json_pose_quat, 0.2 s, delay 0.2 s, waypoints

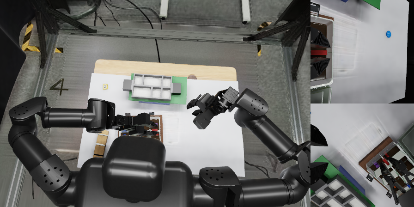R 356 -212 181, 11 38 -92, 60 71 37, 29. L 278 -48 68, 5 -70 -71, -100 -8 0, 18. Camera 11 -47 1252, 32 0 -95, 5 -100 1
{"right": {"position": [0.356, -0.212, 0.181], "rotation": [0.011, -0.320, -0.925, -0.204], "gripper": 0.029}, "left": {"position": [0.278, -0.048, 0.068], "rotation": [0.260, 0.679, -0.628, 0.278], "gripper": 0.018}}

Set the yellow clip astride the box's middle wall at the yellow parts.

{"right": {"rotation": [0.012, -0.320, -0.925, -0.204], "gripper": 0.028}, "left": {"position": [0.281, -0.040, 0.099], "rotation": [0.260, 0.680, -0.624, 0.284], "gripper": 0.021}}
